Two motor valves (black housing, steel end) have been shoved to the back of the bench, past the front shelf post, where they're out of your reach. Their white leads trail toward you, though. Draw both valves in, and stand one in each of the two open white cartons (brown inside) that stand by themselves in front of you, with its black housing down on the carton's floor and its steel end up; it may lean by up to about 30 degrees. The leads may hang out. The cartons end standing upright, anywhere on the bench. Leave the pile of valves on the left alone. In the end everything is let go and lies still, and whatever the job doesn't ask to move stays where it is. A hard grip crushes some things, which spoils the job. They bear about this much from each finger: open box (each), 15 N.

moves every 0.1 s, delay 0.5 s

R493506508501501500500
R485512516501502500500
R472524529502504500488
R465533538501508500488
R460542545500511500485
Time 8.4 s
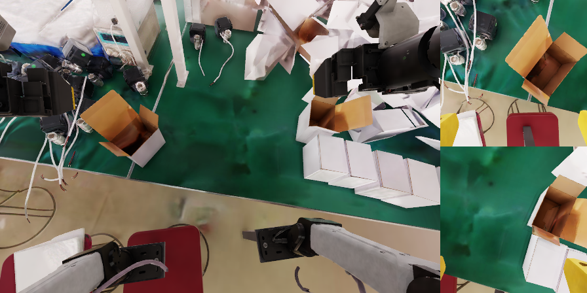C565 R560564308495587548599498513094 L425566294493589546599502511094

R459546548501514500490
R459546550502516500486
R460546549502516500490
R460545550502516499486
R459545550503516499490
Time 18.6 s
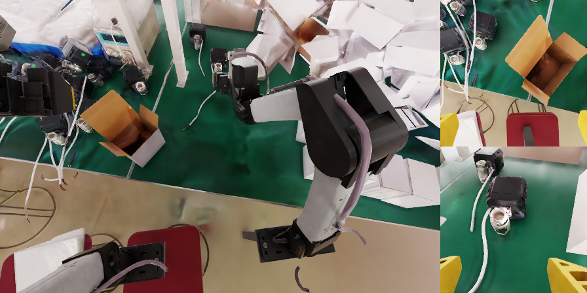C565 R511618370480538590598502520068 L425566294493589546599502511094

R504501507
R503498506
R500494506
R499493505
R499496503
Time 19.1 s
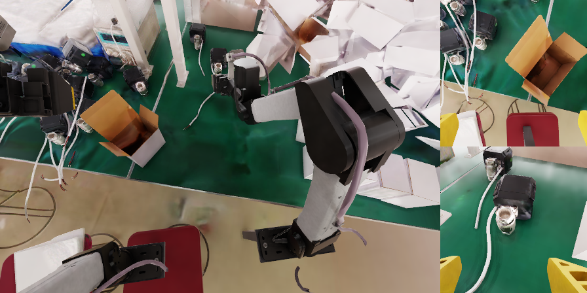C565 R510619371476538589597500526068 L425566294493589546599502511094

hold
hold
hold
hold
hold
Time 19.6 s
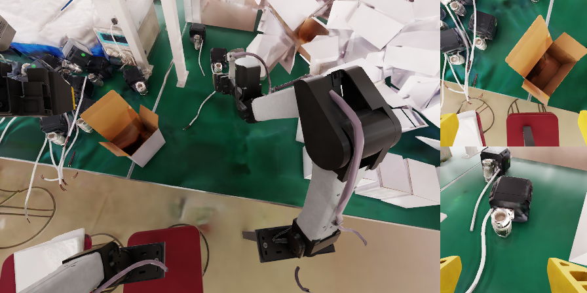C565 R511619372476537590597499526068 L425566294493589546599502511094

R494504508500502500500
R488509517500503501500
R482517531499506501500
R479523539498508501500
R478525538499509501500
R480525533500508501500
R490522524500507500500
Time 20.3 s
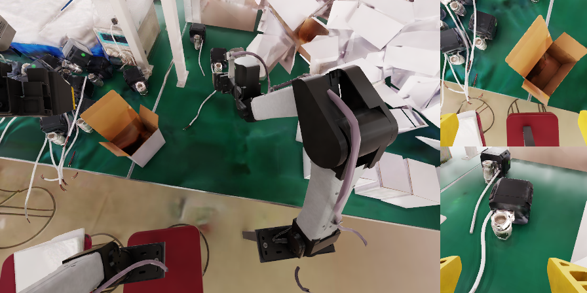C565 R510619374476536590597499526068 L425566294493589546599502511094

R498520518499506500500
R500512509499504500500
R501505503499503500500
hold
hold
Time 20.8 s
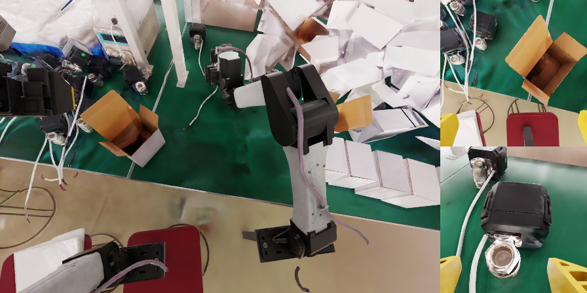C565 R503629391482536592598500519068 L425566294493589546599502511094

hold
R501500500500503500460
R501500500500502501460
R500500500500502501460
R498500500500500501469
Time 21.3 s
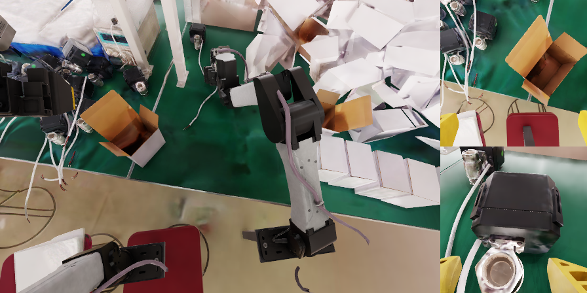C565 R503633394484537592598500518068 L425566294493589546599502511094

R497500499500499500473
R497500499500499500473
R497500499500499500473
R501489495
R505477490
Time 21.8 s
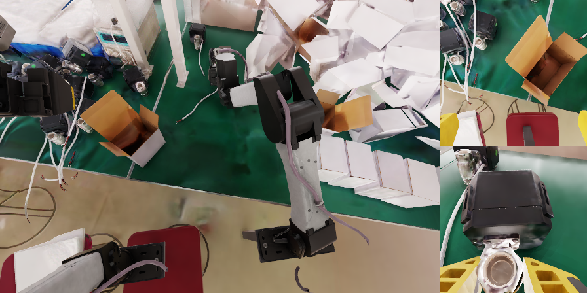C565 R504633394486537592599500515029 L425566294493589546599502511094

R516462474494497494490
R527446460489494488490
R535435450484489480490
R540427450483485475490
R544420452484483473490
R544417454486482473490
R540417458487480473490
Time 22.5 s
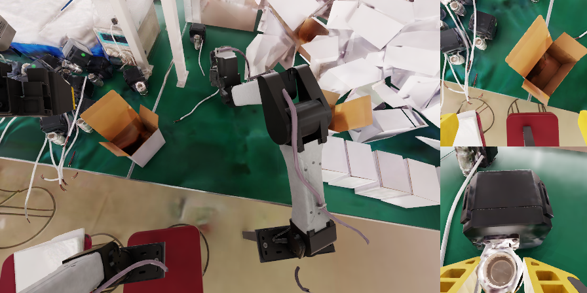C565 R505632391487542590599499515029 L425566294493589546599502511094

R539417460487479473490
R544421462486480472490
R550427463486481471490
R559437466486481471490
R565447467485481470490
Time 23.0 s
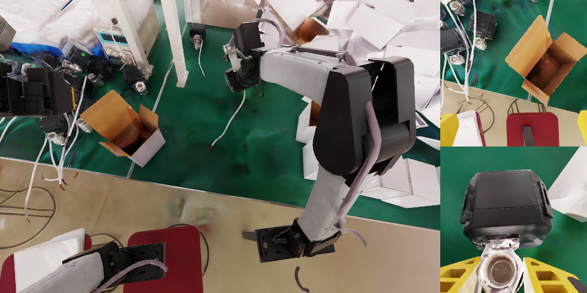C565 R523618361499584554588475540029 L425566294493589546599502511094

R573459469483482470490
R578466470482482469490
R576473476483483471490
R574476478484484473490
R560479481487487478490
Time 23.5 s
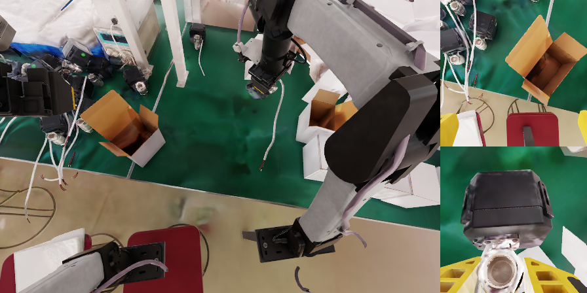C565 R541597340522595523563468571029 L425566294493589546599502511094

R549482480489489482490
R531483484493492487490
R520484487497494491490
R513485489499496494490
R512486489500498495490
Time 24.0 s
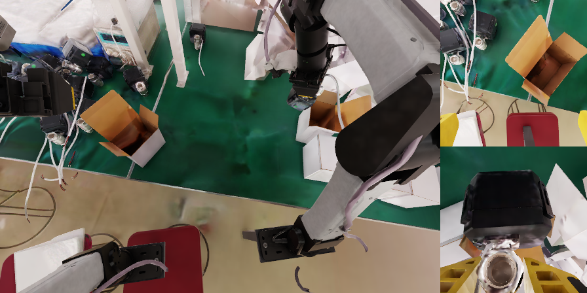C565 R566591331549587505539473588029 L425566294493589546599502511094

R511486489501499495490
R511486490501499495490
R510487492501499496490
R507492495
R504498497
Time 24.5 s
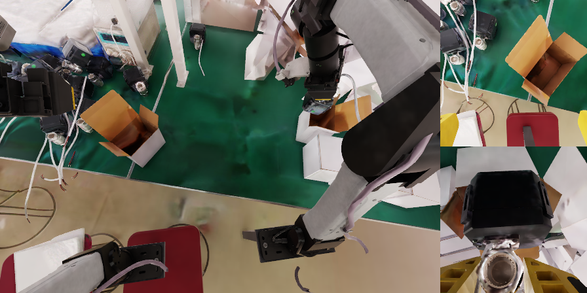C565 R574590329556583502530478593029 L425566294493589546599502511094

R501502499
R499502500
hold
hold
R508503501
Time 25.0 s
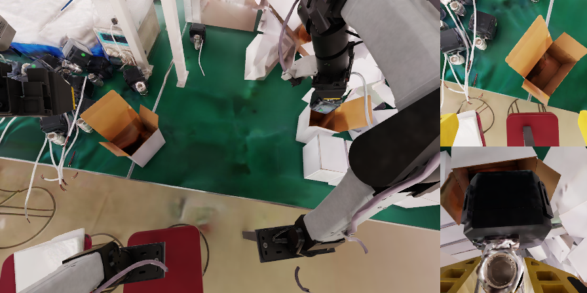C565 R577586327559580504528475593029 L425566294493589546599502511094

R517505501498501500490
R526508500496501500490
R528509501496500500490
R518514501496498500490
R507518501497497500490
R498520501498497500490
R494518502
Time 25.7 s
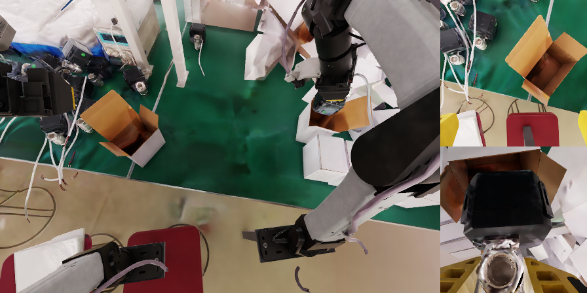C565 R580587326560580502529477593029 L425566294493589546599502511094

R497522501498499503490
R499528501495499506490
R499537501492499509490
R498547501489499511490
R498553501487499512490
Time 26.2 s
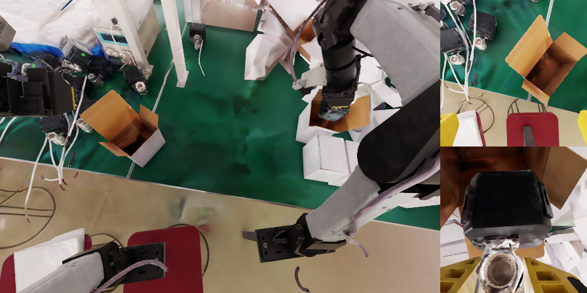C565 R587594326560580498529481594029 L425566294493589546599502511094

R496555501487498512490
R494545501491499510490
R494536501494499507490
R494525500496499505490
R495518500497499504490
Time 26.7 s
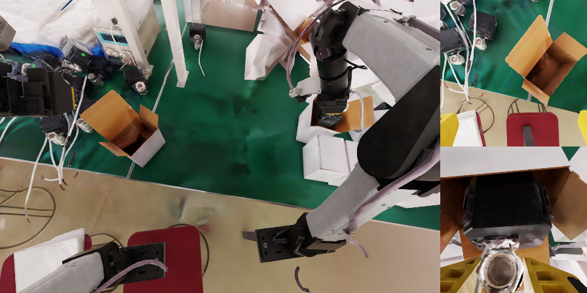C565 R588604327556583494529487595029 L425566294493589546599502511094

R495515499497500504490
R495513500497500504490
R495513500497500504490
R495513500497500504490
R496511500498500503490
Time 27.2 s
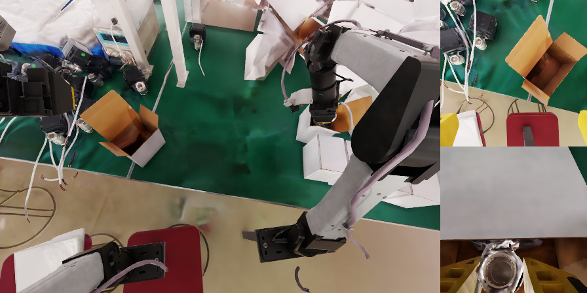C565 R588615327551585489528496596029 L425566294493589546599502511094

R497507500
R499503500
hold
hold
hold
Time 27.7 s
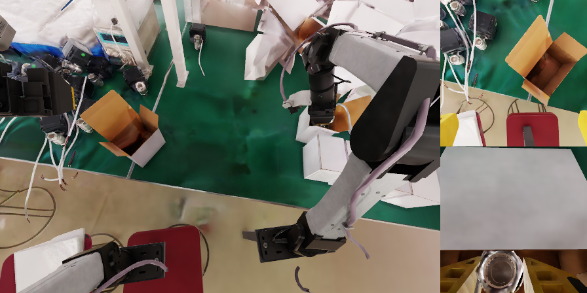C565 R587617327550586488528498596029 L425566294493589546599502511094

hold
hold
R500500500500500500514
R500500500500500500514
R500500500500500500511
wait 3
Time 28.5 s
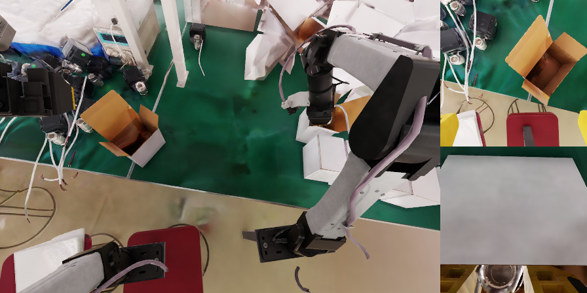C565 R586619327548587487528499596029 L425566294493589546599502511094

R500489500
R500478500
R496461503
R491448507
R476446517508501502500
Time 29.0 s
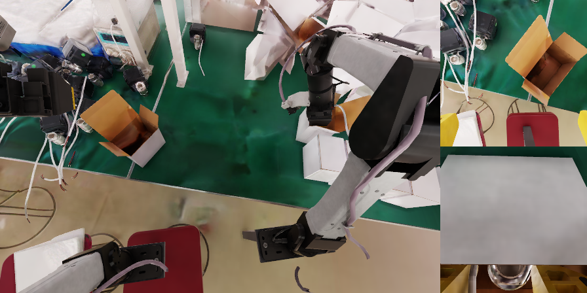C565 R586619327548587487528499596041 L425566294493589546599502511094

R463450524511503505500
R441475537518509515500
R426501545523514524500
R417517546525518531500
R412519546525520535500
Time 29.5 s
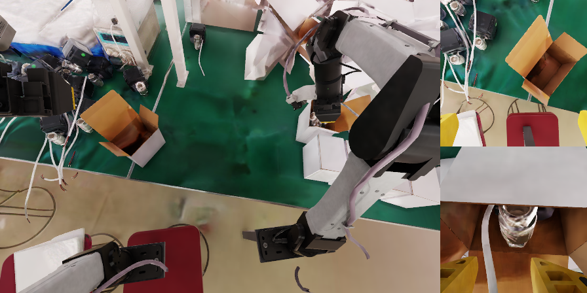C565 R586607325548586483528504596041 L425566294493589546599502511094

R409516543524520537494
R409515541523520538494
R409518536520519538495
R409516530518519538500
R410511529518518539500
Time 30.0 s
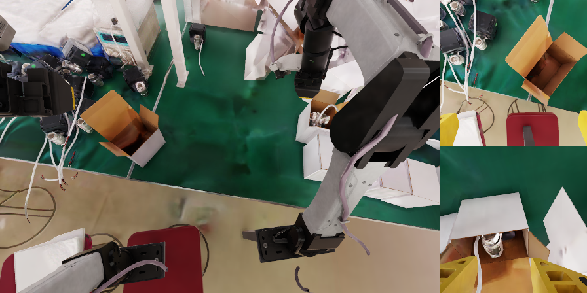C565 R566601341531595503539484591041 L425566294493589546599502511094

R412506527518518539500
R416506527517517538500
R418508527516517537500
R425521528512515533495
R432542528506513528495
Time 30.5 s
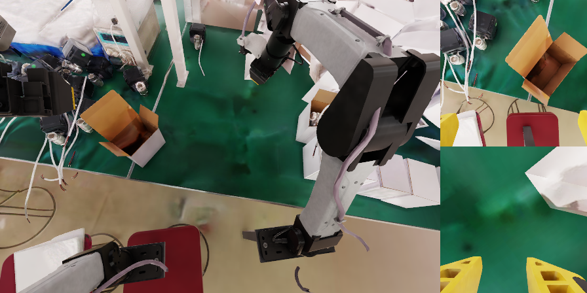C565 R534610363495592540566473570034 L425566294493589546599502511094

R450557523500510520500
R464554522498508514500
R476530522500505509500
R480507522503503507500
R482491515504501506500
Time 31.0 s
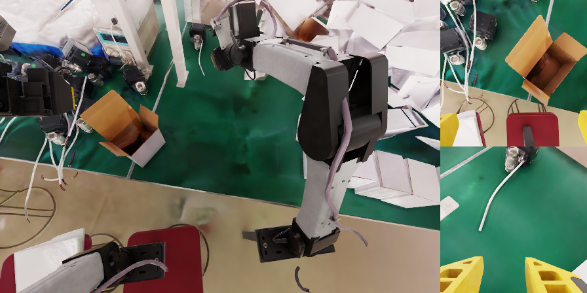C565 R505608380471563572585483550032 L425566294493589546599502511094

R484487509504500505500
R486488505503500504500
R486490504502500504500
R486491503502499504500
R486491503502499504500
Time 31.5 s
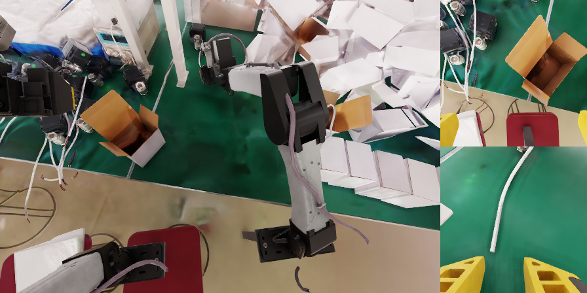C565 R493633389469561573591497541030 L425566294493589546599502511094

R488494501501499503500
R492497500
R496499500
hold
hold
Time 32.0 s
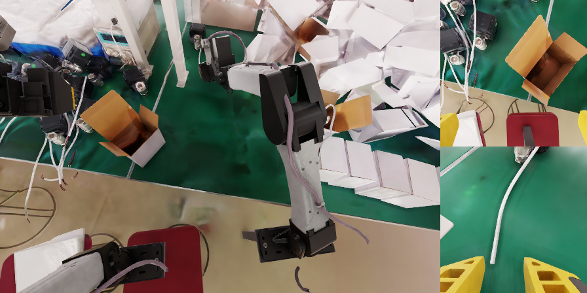C565 R492631390468558575591498540030 L425566294493589546599502511094

hold
hold
hold
R496506507
R493512513
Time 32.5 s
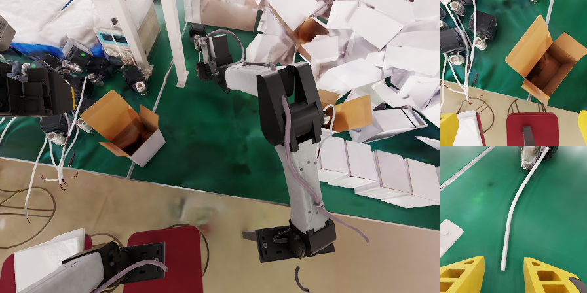C565 R490630391467557575591500541030 L425566294493589546599502511094

R491522515500499499500
R492530512
R494529507
R495524504
R497512501
R498506499
R498506497
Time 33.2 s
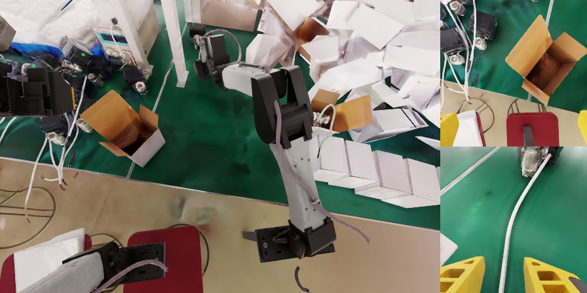C565 R487633396466555576591500541030 L425566294493589546599502511094

R498505497
R498506497
R499505498
R499505498
R499505498
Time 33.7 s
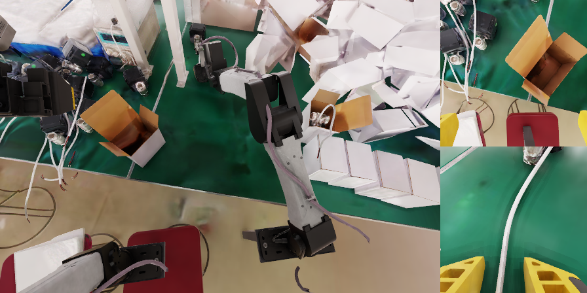C565 R486639398466556576591500541030 L425566294493589546599502511094

R499505498
R499505498
R499505498
R500505498
R500504498
R500504498
R500504498
R501504498
R500504498
R500504498
R500504498
R501504498
R501504498
R500504498
R501504498
R501504498499500500471
R500504498499500500471
R501504498499500500491
R501504499
R501504499
R501504499
R507499488
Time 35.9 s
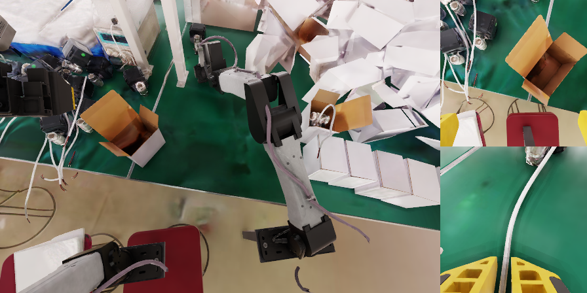C565 R486639398466556576591499541006 L425566294493589546599502511094

R512495477499501500498
R521492459497503499498
R527489450497504499498
R529487446499505500498
R530486446500506501498
R532485445500506501498
R533484445500506501498
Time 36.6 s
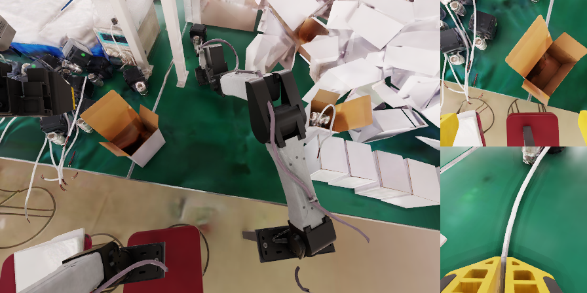C565 R488639394466555576591499541003 L425566294493589546599502511094

R533484447501506501498 L509503508502500500500
R531484450502506501498 L517507515503500500500
R525484462503506502498 L532515528506500500494
R520484472503505502498 L542519536507499500494
R514484487503505502514 L550523542508497500492
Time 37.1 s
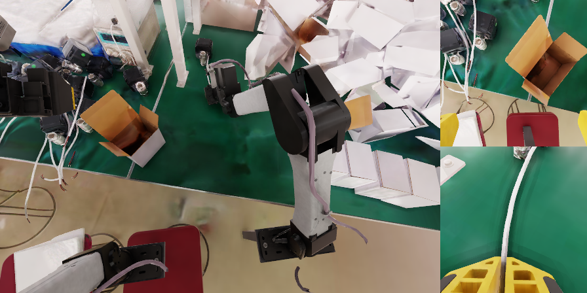C565 R497639372469558575592499539003 L425566294493589546599502511094

R509484496503504502514 L552525545509494500495
R511471502502506501520 L551531548508493500493
R517459504500508501510 L550536549507492500495
R530437507498511501520 L548538549508492501493
R539414515500514502516 L548539548509493501495
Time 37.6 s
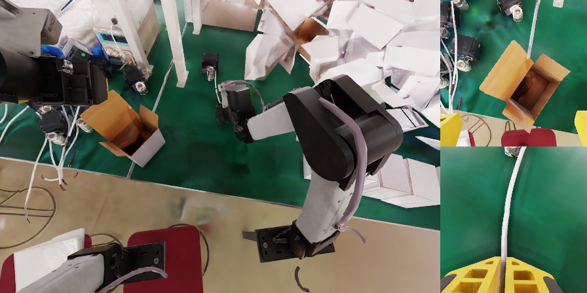C565 R508639351472559575593499536005 L437570306496583555600502505087

R554399526503515503513 L545544547509493502494
R564392535507516504506 L544547546510494503500
R564404533508514504506 L542553544511494503500
R557419527507510503500 L540557542512495504500
R542433521508505502500 L535563538512495505500
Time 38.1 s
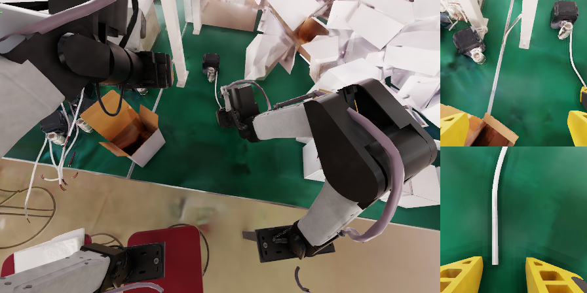C565 R511639344477571567594499534033 L460578327497573568600500504077

R532439519509503502500 L532567536511496505500
R518446517511502502500 L525564528509496506500
R510451516513501502500 L521559523508497506500
R506457514513501502500 L514544515506498506500
R506459513512501502500 L511532511505498506500
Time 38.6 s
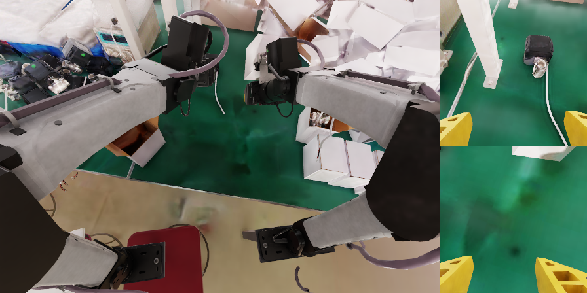C565 R537616347493582557599499514048 L484596352497553585600496507072

R506459513512501502500 L507515507503498505500
R506459513512501502500 L505504504502499504500
R506463510511501502500 L504497503502499502500
R504474507508501501500 L505496503
R502488504504500501500 L505497503
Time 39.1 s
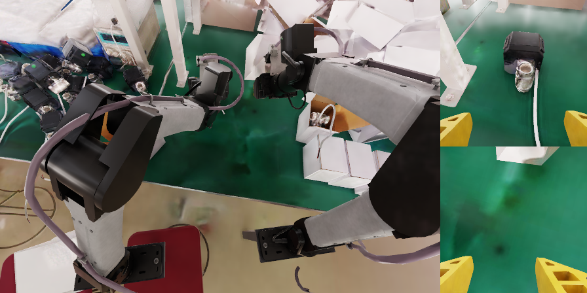C565 R542612348493583556599499513048 L494618364494540591600497508072

L505497502
R501502500 L504500501
R500503500 L502503500
R500502500 L501503500
R500503500
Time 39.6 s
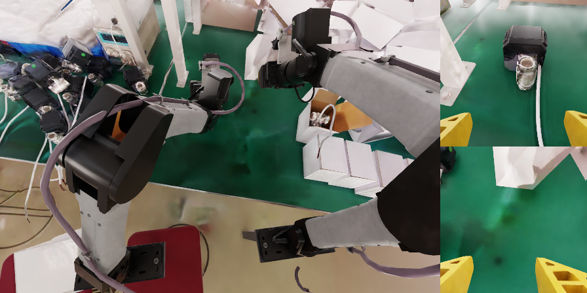C565 R543602351492576564599499512048 L495621365492539592600499509072

R500503499
R500503499
R500503499
R500503499
R500503499
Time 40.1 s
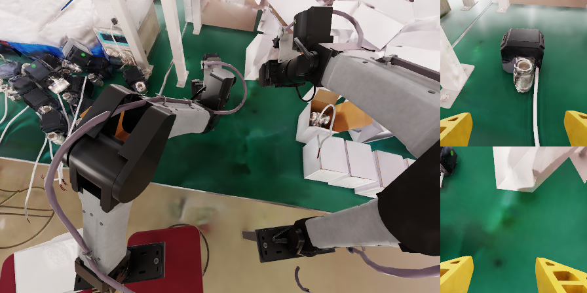C565 R544601352492576565599500513048 L496621365491538592600500510072

R500503499
R500503499
R500503499
R500503499
R500503499
R500503499
R500503499
R500503499
R500503499
R500503499
R500503499 L498502511
R500503499 L497504521
R500503499 L497510537
R500502500 L497517546498502502500
L492523546498502502500
L490525541498502502500
L492524529497502501500
L494522521497502501500
L494515512
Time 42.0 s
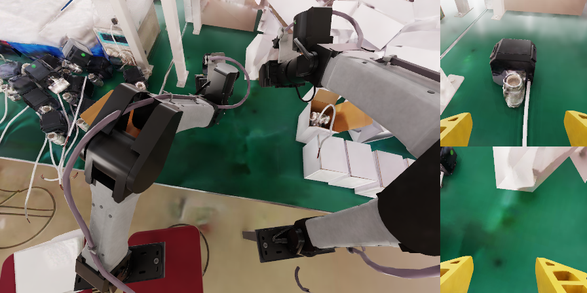C565 R544602352492576565599500513049 L499621373492535593600499509072

L493509507
L491506504
L491504503
L490506503
L490506503
